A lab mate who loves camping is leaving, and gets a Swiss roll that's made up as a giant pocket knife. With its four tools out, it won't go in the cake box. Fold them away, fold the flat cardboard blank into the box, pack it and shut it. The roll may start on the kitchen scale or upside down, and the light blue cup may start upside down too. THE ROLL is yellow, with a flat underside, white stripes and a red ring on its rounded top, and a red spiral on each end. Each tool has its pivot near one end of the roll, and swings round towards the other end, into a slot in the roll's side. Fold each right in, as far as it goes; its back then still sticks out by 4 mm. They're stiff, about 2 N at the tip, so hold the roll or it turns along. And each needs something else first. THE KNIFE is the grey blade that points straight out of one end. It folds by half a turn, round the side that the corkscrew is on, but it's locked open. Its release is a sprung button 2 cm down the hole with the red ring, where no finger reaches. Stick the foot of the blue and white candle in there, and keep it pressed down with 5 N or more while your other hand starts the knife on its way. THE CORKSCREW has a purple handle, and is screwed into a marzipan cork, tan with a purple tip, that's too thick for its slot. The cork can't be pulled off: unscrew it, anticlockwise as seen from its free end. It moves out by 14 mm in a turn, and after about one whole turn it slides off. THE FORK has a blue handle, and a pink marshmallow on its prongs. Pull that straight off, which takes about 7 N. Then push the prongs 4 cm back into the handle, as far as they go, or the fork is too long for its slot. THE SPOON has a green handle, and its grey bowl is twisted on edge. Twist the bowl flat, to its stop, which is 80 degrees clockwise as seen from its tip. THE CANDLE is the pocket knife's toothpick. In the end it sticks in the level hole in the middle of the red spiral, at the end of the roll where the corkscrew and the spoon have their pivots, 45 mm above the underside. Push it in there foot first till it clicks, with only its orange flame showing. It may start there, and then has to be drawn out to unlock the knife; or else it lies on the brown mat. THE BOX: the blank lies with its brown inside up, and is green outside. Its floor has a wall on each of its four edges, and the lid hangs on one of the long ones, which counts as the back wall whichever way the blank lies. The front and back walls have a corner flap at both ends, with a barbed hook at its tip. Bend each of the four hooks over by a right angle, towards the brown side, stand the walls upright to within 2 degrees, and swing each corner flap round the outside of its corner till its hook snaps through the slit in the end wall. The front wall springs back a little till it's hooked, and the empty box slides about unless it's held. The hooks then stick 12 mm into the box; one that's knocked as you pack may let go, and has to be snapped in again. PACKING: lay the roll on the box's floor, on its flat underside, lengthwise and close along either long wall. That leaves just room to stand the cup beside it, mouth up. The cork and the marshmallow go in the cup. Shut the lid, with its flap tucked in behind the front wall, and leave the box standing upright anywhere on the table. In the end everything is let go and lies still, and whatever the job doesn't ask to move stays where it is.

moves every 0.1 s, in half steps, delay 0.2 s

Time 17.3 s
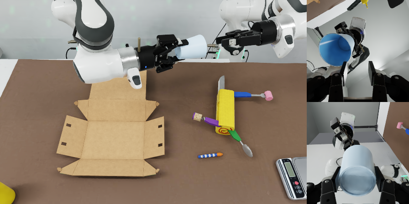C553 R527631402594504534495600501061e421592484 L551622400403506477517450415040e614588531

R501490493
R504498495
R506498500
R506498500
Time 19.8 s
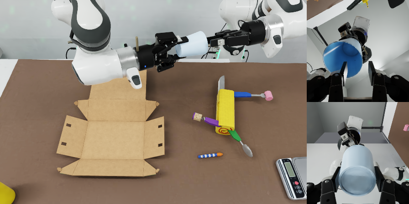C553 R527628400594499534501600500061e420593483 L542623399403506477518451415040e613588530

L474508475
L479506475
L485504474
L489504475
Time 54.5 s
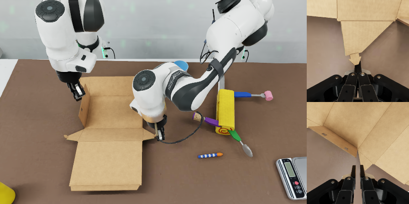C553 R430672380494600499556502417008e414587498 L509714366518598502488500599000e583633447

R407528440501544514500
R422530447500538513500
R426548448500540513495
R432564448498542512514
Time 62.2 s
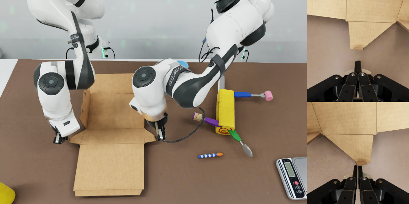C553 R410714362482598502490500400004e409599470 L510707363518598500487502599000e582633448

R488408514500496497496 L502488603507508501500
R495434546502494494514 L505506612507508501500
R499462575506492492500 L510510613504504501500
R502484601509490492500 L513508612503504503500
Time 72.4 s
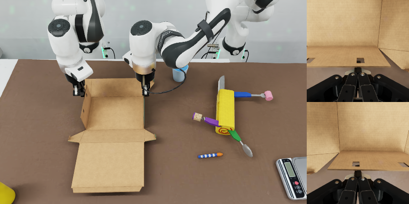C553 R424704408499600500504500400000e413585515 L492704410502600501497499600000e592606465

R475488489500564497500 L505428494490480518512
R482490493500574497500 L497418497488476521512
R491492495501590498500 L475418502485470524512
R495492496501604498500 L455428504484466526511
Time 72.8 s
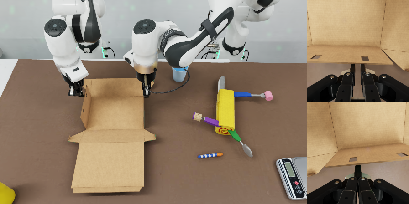C553 R421703407499600500486499401000e413585515 L492700408498600500492500600012e594605466

R497492495501582498500 L462450508488472521511
R497490495501584498500 L449468504491472524511
R495490496503590497500 L435478500491470526510
R495490496503582497500 L437484497492472525510
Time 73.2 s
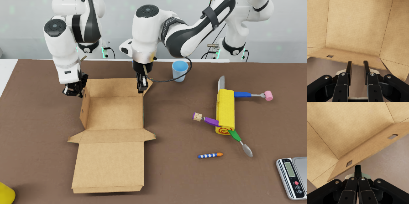C553 R421703407499600499444499417000e413585515 L485691407489599492478505597024e594601471

R477482475505560488514 L433490493492474525511
R458474454507540480510 L428494489491474524510
R440468434508528472509 L420496483489474525510
R429468420510524469507 L415498480491474526509
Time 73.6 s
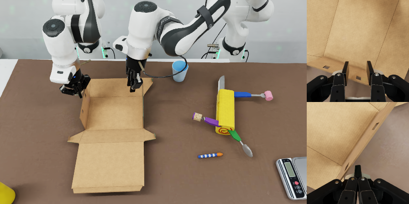C553 R421703407501600499418501443006e414585514 L476689407479597487464505593039e592601472

R429472414511518468508 L409500478490474528508
R430476412510516466510 L408500475491474529508
R434476411510514466512 L423516477492476525500
R434476411510514466510 L437532478495482522500
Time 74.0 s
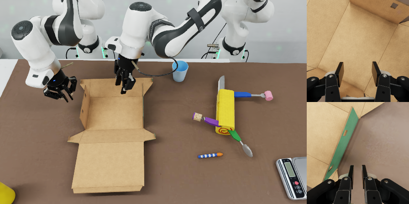C553 R411698398515599501412514455018e411585507 L464690406471594479451504587053e587604470

R433472412509514468510 L447544479496484520500
R433470412507514467510 L464552480496490517500
R433470412507514467509 L477554481495494512500
R431470414506514465509 L487554484496498507500
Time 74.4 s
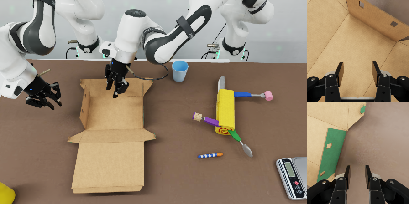C553 R402694387530595502411529464030e406588495 L455697405466590474442501581053e582608468

R471482413508512465506 L493552486496498507500
R510494414511512465506 L495548488496498507500
R538504420513510466506 L495542488496498507500
R557510423514510468506 L496536489496500507500
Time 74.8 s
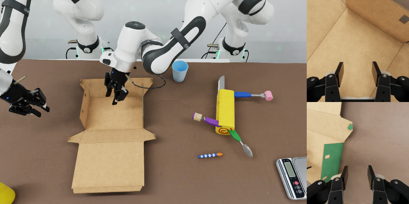C553 R396690376545589502414544473041e401592484 L454708405465590474441501580053e578613465

R565510426514512468505 L496532492496500507500
R569508427514512468505 L498528490496500507500
R569508427514514468506 L498514490498500506500
R569506427514514468505 L498500490498500506500
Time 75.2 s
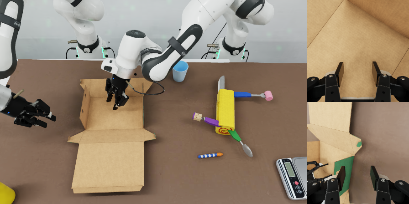C553 R405693367559581504421558481049e398599473 L453717404465590473441501580053e576616463

R569508427514514468505 L498486490496500507500
R567510426514512468505 L497478487496500507500
R567512426514512468505 L497478487495498506500
R563514428516512469505 L497478487495498506500
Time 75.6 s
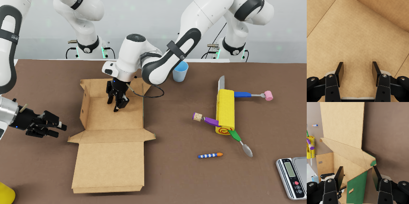C553 R417695358571571505430571490055e396605464 L453720405465590474441500581053e575618462

R543528442512510476500 L497478487495498506500
R525538458507506482500 L497478487496500507500
R509542471505504488500 L499478486496500507500
R501536477502504491500 L499478486496500507500
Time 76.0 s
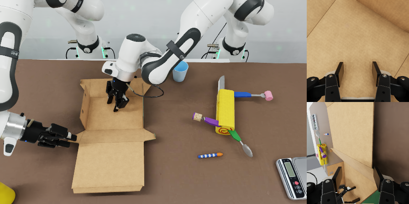C553 R427699350579561505439579499059e395613456 L453720405465590474441500580053e575618462

R501526480500502494500 L502478486496500507500
R501518480 L500478487498500506500
R503514481 L500478487496500505500
R503512481 L500478487496500505500
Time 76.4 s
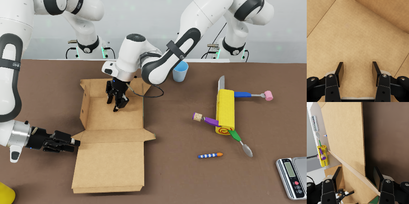C553 R429706349581558506442581502059e394618453 L453720405465590474441500581053e575618462

R503514481 L500478487496500505500
R501514483495502496500 L500478487496500505500
R501516483495502496500 L500478487496500505500
R500510484494502498500 L502480488496500505500
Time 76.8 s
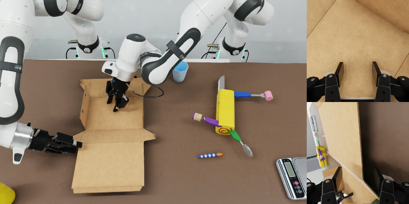C553 R430709349581558506442581503059e394619452 L453720405465590474441500580053e575618462

R497506485494500498500 L505484491
R496500486494500498500 L507490495
R496498486494500498500 L506492500
R495498488494500498500 L507492501
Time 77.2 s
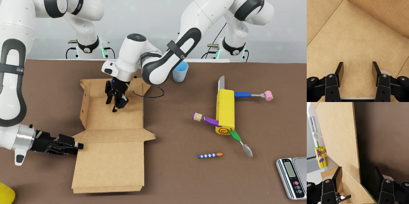C553 R431711349581558506442581503059e394620451 L452719403463589473440500580053e575617462

R495498488494500498500 L507492501
R495498488494500498500 L507492501
R495498488494500498500 L507492501
R495498488494500498500 L507492501
R495498488 L507494501
R495498491 L506496502
R494498492 L506500505
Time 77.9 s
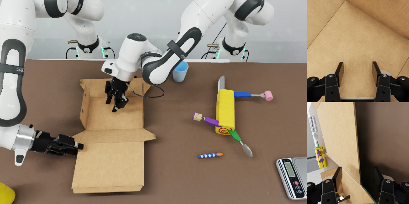C553 R431710348581558505442581502059e394620451 L452718403463588472440500580053e575617462

R495500493 L506502505
R495500496 L508504506
R495500496 L506504505
R495500496 L506504505
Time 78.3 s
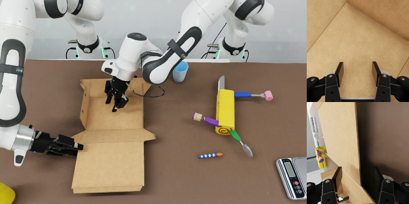C553 R431710348581558505442581501059e394620451 L452717403463588472440500580053e575617463

R495498496 L506504505
R495498496 L505504507
R495498496 L505504507
R495500496 L505502507
R495500496 L505500504
R496500499 L505500504
R496500499 L505500504
R496500499 L505502504
R496498499 L505502504
R496498499 L505510504
R496498499 L505520504
R496498499 L505526504
R496500499 L502528504
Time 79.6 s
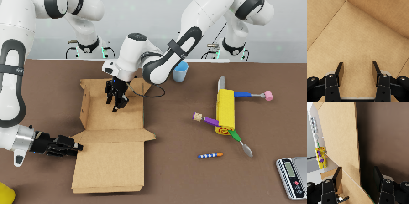C553 R430710347581558505442581501059e394620451 L453718403463588472440500580053e575617463

R496500499 L498526506
R496500499 L493524505
R510500498 L495530506503498500500
R523500498 L498536509
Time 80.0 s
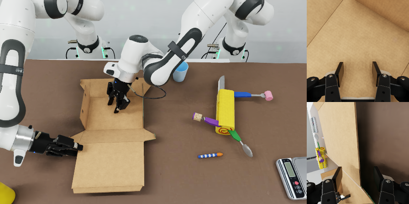C553 R430710347581558504442582501059e394620451 L454720403463589472441501581053e575617463

R537500497 L501542511507498498500
R547502497 L503550513508498496500
R552504497 L508560515509498495500
R551504498502498501500 L511568517511498493500
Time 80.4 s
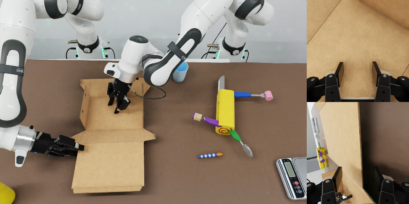C553 R432710347582557504443582500059e394621451 L454721403463589471441501581053e575617463

R536504501 L511568517511498493500
R522502502 L511568517511498493500
R508484509492502501500 L511568517511498493500
R503468518480504499500 L511568517511498493500
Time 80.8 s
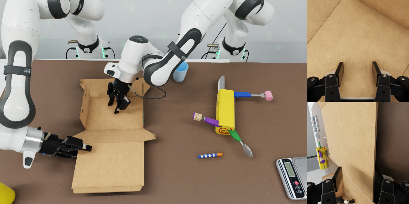C553 R439710346582557505443582498059e397621450 L454721403463589471441501581053e575617463

R503452531469502500500 L511568517511498493500
R502440551463502500500 L511568517511498493500
R500436568460502501500 L511568517511498493500
R500430578460502501500 L511570517511498493500
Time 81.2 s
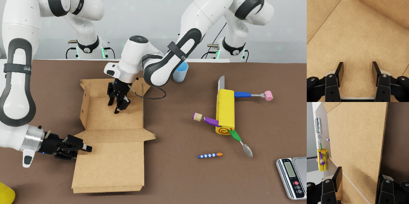C553 R439708344583556499444582490059e397618453 L454721403463588471441501581053e575617463

R500434587460502501500 L511570517511498493500
R501438592460500501500 L511570517511498493500
R503446596462500502500 L511570517511498493500
R503452599462500502500 L511570517511498493500
